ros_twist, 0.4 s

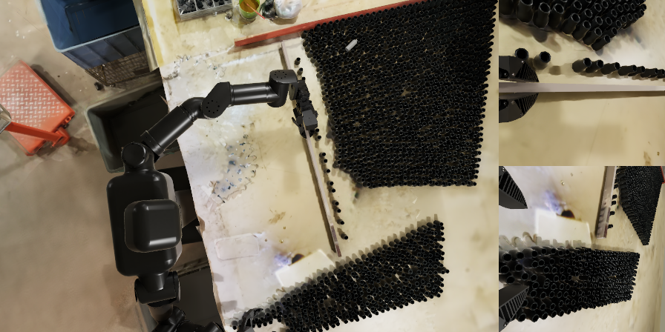R 370 -451 142, 76 29 -58, 36 -93 0, 94. L 642 246 42, 14 -59 -80, -99 -11 -10, 13. Camera 365 84 1476, 1 4 -100, 99 -15 0

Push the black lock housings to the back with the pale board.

right_twist: {linear: {x: 0.000, y: 0.000, z: 0.000}, angular: {x: 0.00, y: 0.00, z: 0.00}}
right_gripper: {position: 0.094}
left_twist: {linear: {x: 0.001, y: 0.001, z: 0.000}, angular: {x: 0.00, y: 0.00, z: 0.00}}
left_gripper: {position: 0.000}
